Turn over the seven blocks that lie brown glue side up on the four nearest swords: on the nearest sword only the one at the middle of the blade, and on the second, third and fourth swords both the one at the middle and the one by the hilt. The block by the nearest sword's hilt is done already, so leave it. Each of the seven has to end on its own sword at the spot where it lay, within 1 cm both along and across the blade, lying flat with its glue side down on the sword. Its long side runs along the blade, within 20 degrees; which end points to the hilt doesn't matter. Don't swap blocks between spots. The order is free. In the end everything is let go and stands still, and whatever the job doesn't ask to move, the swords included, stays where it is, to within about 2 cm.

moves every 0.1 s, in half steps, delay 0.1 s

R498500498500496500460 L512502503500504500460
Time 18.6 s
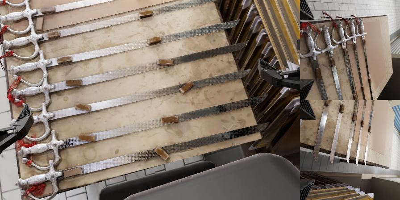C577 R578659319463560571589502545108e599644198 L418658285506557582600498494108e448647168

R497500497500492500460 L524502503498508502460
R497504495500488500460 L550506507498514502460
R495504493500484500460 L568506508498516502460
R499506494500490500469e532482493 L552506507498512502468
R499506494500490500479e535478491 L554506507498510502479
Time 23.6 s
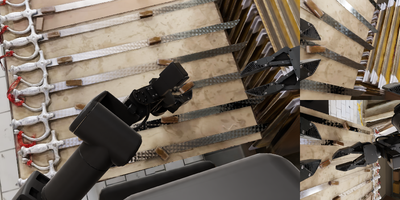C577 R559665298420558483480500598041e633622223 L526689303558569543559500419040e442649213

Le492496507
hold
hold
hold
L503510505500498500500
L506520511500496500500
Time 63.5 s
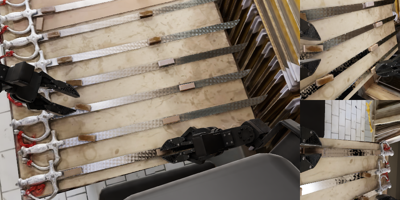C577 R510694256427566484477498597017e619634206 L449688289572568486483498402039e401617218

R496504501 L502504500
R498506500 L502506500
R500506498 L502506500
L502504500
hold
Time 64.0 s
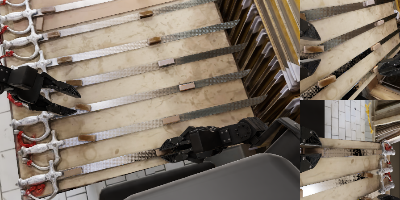C577 R509694256428567483477501597017e618636207 L449689289570570487481500402039e401617218

hold
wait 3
R500500500500500500524 L502506500500496500500
R500500500500500500524 L506514499500494500500
R500500500500500500520 L505520497498492500500
R500500500500500500508 L505524497498492500500
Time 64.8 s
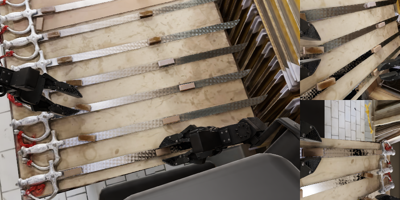C577 R509695256428567483477501597035e618636207 L450691289571569489485500401039e401618217

L503522497
L500518498500496500500
L500508500500498500468
L498502498500500500468
L498500500500500500477
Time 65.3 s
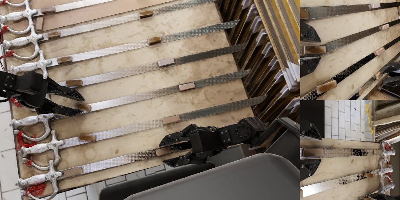C577 R509695256428567483477501597040e618635207 L451695289572569492488500401023e402619216

L498500500500500500493
L498500500500500500494
L500500500500500500494
L500500500500500500494
R502494500505498503500 L500494500492496498490
R504488501510496508500 L500488500487494495490
R509480506520492512500 L508474502480488490490
R512476511527488516500 L512466503472484488490
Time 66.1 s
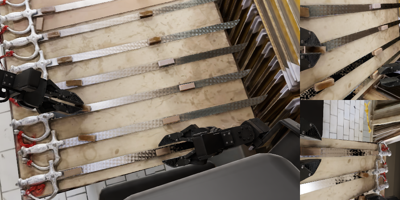C577 R509692257425564485475493597040e619634206 L451693288574566489492493401015e402619216

R513472517527486518500 L518462500468484487490
R511472523527488518500 L526460502470482487490
R506474530529488518500 L533462499470482485490
R504476528529486518500 L533464497468484485490
R501478535529488518500 L535470497468484487490
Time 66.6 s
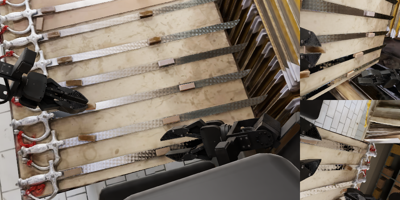C577 R510684261415552490468464588040e624630209 L457685287584552484505464407015e402618217

R498480536529488518500 L539470498470484487490
R494480536529486518500 L540472496470484487490
R492480535529486518500 L540472496468482485490
R490480537531488519500 L542474497468482485490e509516496
R486482536531488519500 L540478494468484487490e511518494
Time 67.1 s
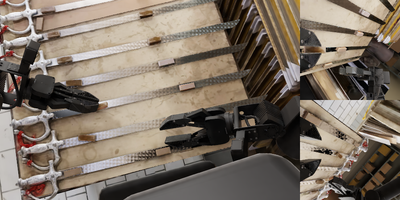C577 R508678268408538491467437570040e622633217 L467678286592537485513437424015e402619218

R484480535529488518500 L542476495470484485490
R484480535528486520500 L542476495470482485490
R482478535528486520500 L540476494468482485490
R480480537531488519500 L540476494468484487490
R476476534530488521500 L540476496468484487490
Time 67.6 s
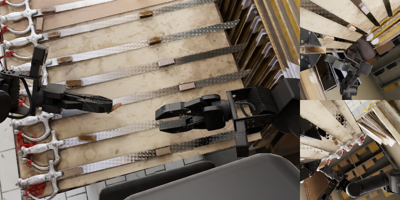C577 R504673275404523487473416547040e614639229 L477672284597521492514416448015e404623216

R477474532528488520500 L540474496468484485490
R474470533530488521500 L538474496468482485490
R471468531530488521500 L536470495468482485490
R470466524528488520500 L528470496468484485490
R473466519530488521500e468498546 L521472498468484485490
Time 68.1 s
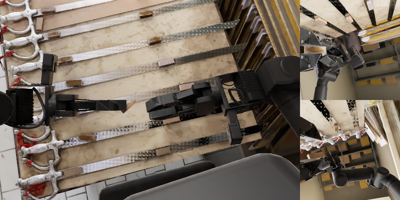C577 R499668280403511480485404523040e602644240 L486667283600509503509404474015e407626214

R479470514528490520500e485490542 L512480501470484487490
R485478505525488516500 L506486501474484488490
R489486502516492510500 L502492500483490492490
R490486500509496506500 L500496500491496496490
R496494501e518488512 L500496502
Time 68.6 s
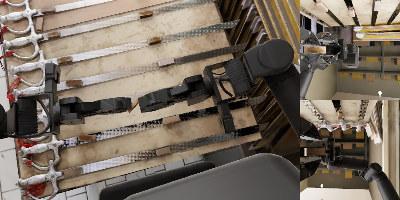C577 R494662281404500472499400501040e597643248 L490662283599500515500400500015e409630209

R498498502e520488512 L500498502
R502504500
hold
R499498504
hold
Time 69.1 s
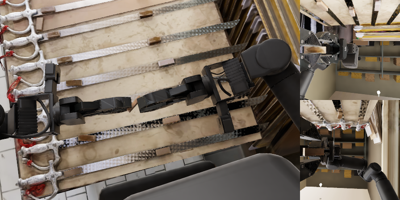C577 R493661281404500471500400500040e599642250 L490661283599500515500400500015e409630209

hold
hold
hold
R500500500500500500469
R500500500500500500469
R500500500500500500477
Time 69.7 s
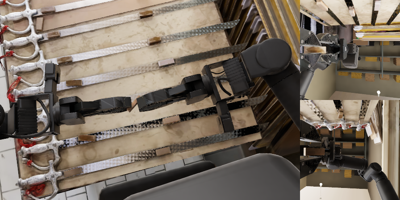C577 R493661282404500471500400500024e599642250 L490661283599500515499400500015e409630209

R500498500500500500493
R500498500500500500494
R500498500500500500494
R500498500500500500494
L500500500500500502526
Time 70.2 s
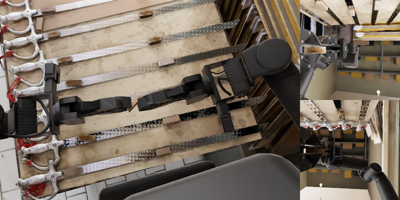C577 R493661282404500472500400500015e599641250 L490661284599499515499400500015e409630209

R502498500 L498500500500500502526
R512498503498502500490 L491498496504502501521
R521502507495502497490e536478512 L482498496506502501508
R529514517488504491490e541472519 L468500495515506507500
R531530525481506484490 L459498493522510511500e472466506
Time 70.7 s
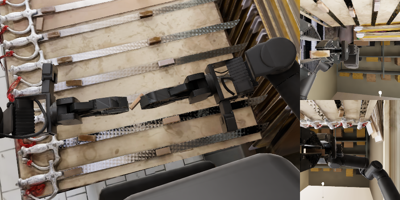C577 R495660283404499473501400502015e602640250 L488662283599500514500400499039e408629209

R493536525476510480490 L450498493528512514500e468460505
R457538517472512480490 L446504486529516517500
R437536507469512483490e482510498 L446504484531516517500
R436536503469512481490e485510495 L446506484531516517500
R435538496470510479490 L449510481531516517500
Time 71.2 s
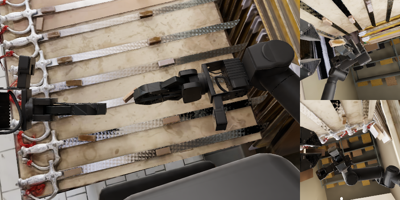C577 R489668289402510482485405528015e601640252 L473663280599512503512405470039e401620209

R434532494471510483490 L449512481532514515500
R434534492469510481490 L450516477532514515500
R434534492469510481490 L453520473529516517500
R435532490471510483490 L457526470529516517500
R437532490471512483490 L460530469530514515500
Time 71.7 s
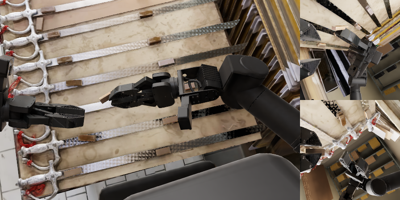C577 R472676290404523488474420554015e595644248 L460667275596527494519421442039e396613204

R444528492469512483490 L468538467530514515500
R451528491469510483490 L476542468530514515500
R457526493471510482490 L487540473530516515500
R461524492471512482490 L493540476529516517500
R467520491471512483490 L500534482530514515500e501502478
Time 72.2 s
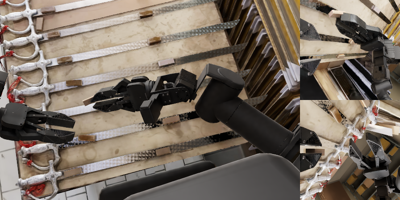C577 R460684290407537491470442576015e586648244 L452676268590543491519444419039e393609197

R472520490469510483490 L503532486530514515500e503504478
R477518493469510483490e481502504 L506526493530514513500
R479516493471512483490e483498511 L508522493530514513500
R485514495473510482490 L507520495532514515500
R485512493473510482490 L507516495530516515500
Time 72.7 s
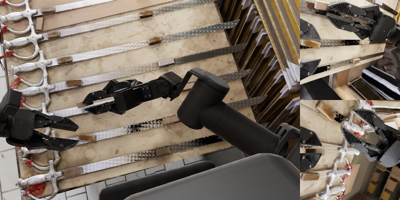C577 R455689289413548490472468590015e581649243 L453684266582556493514469406039e393609193

R490504498484506490490 L507508497517510508500
R492502498484506490490e491494523 L506506499517508508500
R496510499479510485490e490490528 L504510499524510511500
R496506499486506489490 L507508495517508506500
R494506499487504493490 L507508495511506504500
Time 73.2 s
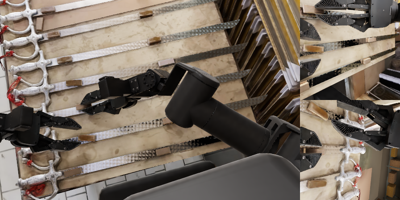C577 R453692289418556486477491597015e576648247 L453687266574567498505492400039e392606191

R495510497485504493490 L506510499513506507500
R496506501491502494490e497492522 L506504499509504504500
R498506502e507490524 L507504497
R503512503 L505506497
R504510499 L504504499
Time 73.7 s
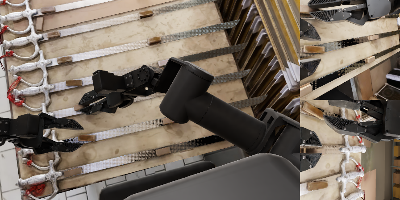C577 R451693288421558483479499598015e574647250 L454689266571570501501500400039e392606190

R502506498
R502504500
R502504500
R502504500
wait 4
R500500498500500500527 L504506501500504498500
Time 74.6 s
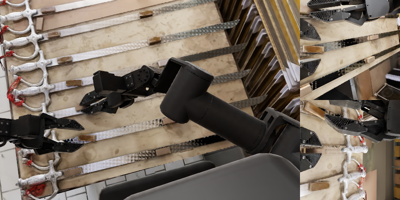C577 R452694289421559483479500598015e574647251 L454689266572570501501500400039e392606190

R500500498500500500527 L506512501500506498500
R500500500500500500521 L503520503500506500500
R498500500500500500508 L503522505500506500500
Re511492517 L501518504
Re512490521 L499514504500504500500
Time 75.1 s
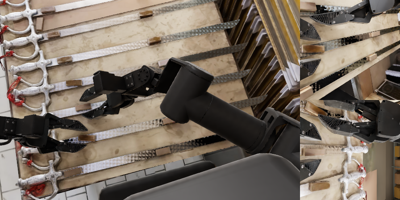C577 R452694289421559483479500598039e574647251 L456693266573569498497500400039e394611192

R505502505 L498506502500502502469
L500500502502500502469
L500498502502500500477
L498500500500500500493
L498500500500500500494
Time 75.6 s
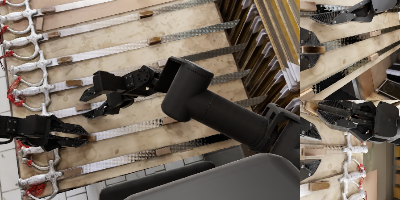C577 R452694289421559483479499598040e576646253 L456695266572569497496500400015e395613193

L498500500500500500494
L498500500500500500494
R502492500505498503500 L500494500494498499490
R506486501511496506500 L500486500487494495490
R518478500520492512500 L505474507480488490490
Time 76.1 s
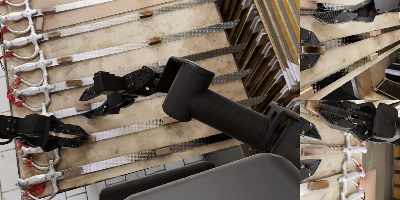C577 R452693289420558484478497598040e578645253 L456694265573568495497496400015e395613193

R527474498527490516500 L510468510472484486490
R539476498529490517500 L515466514470482485490
R544476495529488517500e569488494 L519466516471482483490
R550480496529488517500 L523466517471484483490
R552482497529488517500 L522472519470484485490
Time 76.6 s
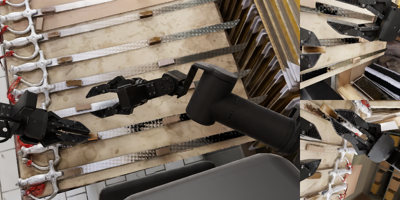C577 R460685289413548490472468591040e591643252 L459687267583555490509469405015e396614196

R552484495527490516500 L524472522472484486490
R554484497529490517500 L526474520470482485490
R554488497529490517500 L528476520470482485490
R556490498527490516500 L528476520471482483490e517526514
R556490498528490514500 L530476523471482483490e519528514
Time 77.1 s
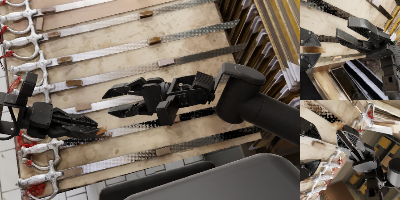C577 R472678288407535492471440575040e604639250 L466680270591540490517442420015e398618200

R556490498530490515500 L532478521471482483490
R554488497529490517500 L532478521470484485490
R556488498527490516500 L532476523470484485490
R554488497528490514500 L535476526470482485490
R552486497530490515500 L535476526468482485490
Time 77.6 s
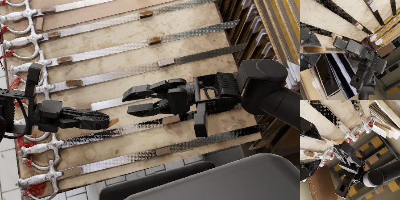C577 R485674286403522490476419553040e611634250 L475675275597524496518419444015e403624204

R548480496529490517500 L538472524471482483490
R546476496529490517500 L539470527471482483490
R536474495529490517500 L538470523468484485490
R526472493529490517500e500500498 L536468522468484485490
R506470491529488517500e490508500 L528468520471482483490
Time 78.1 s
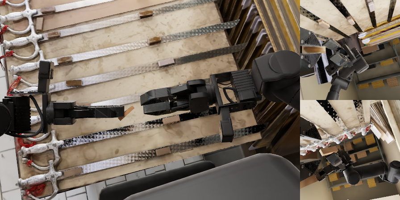C577 R495668284402511486485406529040e615631251 L485668280599512505513406469015e408630207

R490470492529490518500 L519472514471482483490
R483474494527490518500 L510480508470482485490
R485480495523490515500 L503486505474484486490
R488486499514494509500 L500494502483490492490
R492492500507498504500 L500498502493496496490e482486496
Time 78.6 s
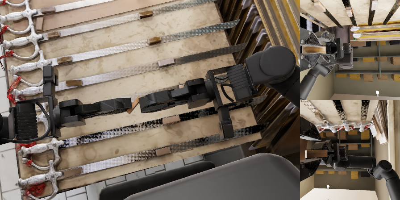C577 R494662282403501478498400502040e611633253 L490661283598501519501400498015e414635204

R496496499 Le481484502
R498498500 L500504498
hold
hold
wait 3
R500500500500500500469
